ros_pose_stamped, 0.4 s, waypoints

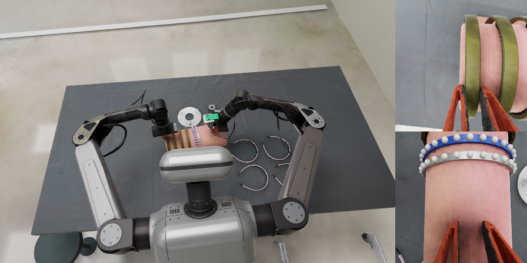R 453 -99 213, -4 48 -88, 99 11 2, 21. L 432 121 210, 0 -1 -100, 11 -99 1, 13. Camera -95 10 1200, 48 -3 -88, -10 -99 -2
right_pose: {position: {x: 0.4527, y: -0.0989, z: 0.2130}, orientation: {x: -0.644, y: -0.723, z: -0.173, w: 0.180}}
right_gripper: {position: 0.0213}
left_pose: {position: {x: 0.4317, y: 0.1213, z: 0.2100}, orientation: {x: 0.999, y: 0.053, z: 0.001, w: 0.005}}
left_gripper: {position: 0.0129}

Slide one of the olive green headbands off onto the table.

right_pose: {position: {x: 0.4509, y: -0.1005, z: 0.2070}, orientation: {x: -0.645, y: -0.723, z: -0.167, w: 0.182}}
right_gripper: {position: 0.0220}
left_pose: {position: {x: 0.4265, y: 0.1703, z: 0.2128}, orientation: {x: 0.998, y: 0.057, z: 0.000, w: 0.040}}
left_gripper: {position: 0.0000}
